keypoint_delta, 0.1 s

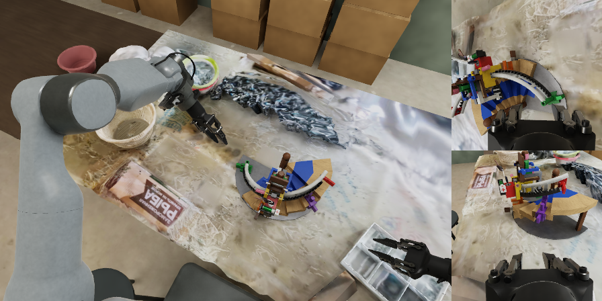R 419 780 170, -62 62 48, 61 0 79, 36. L -17 748 502, 53 80 -28, -61 59 52, 51. Camera 949, 0 85 53, 100 0 0

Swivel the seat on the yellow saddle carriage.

R500500500497500497503500504 L500500500497503502503498497
